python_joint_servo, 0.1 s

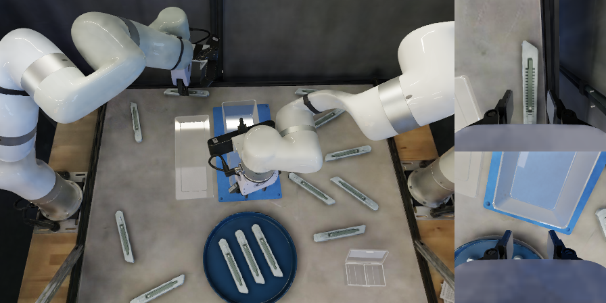R joints 8 18 -5 67 -1 47 75, -17 -14 97, 2 0 -100, 35 -94 0, 45. L joints 12 27 35 63 -26 40 72, 369 185 41, 0 0 -100, 99 -11 0, 46. Camera -323 60 978, 43 -1 -90, -3 -100 -1
right.servo_j([0.137, 0.318, -0.095, 1.168, -0.025, 0.827, 1.301])
right.gripper.move(0.045)
left.servo_j([0.213, 0.479, 0.609, 1.093, -0.454, 0.695, 1.252])
left.gripper.move(0.046)

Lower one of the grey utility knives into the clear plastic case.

right.servo_j([0.105, 0.169, -0.088, 0.915, -0.038, 0.727, 1.108])
right.gripper.move(0.044)
left.gripper.move(0.044)
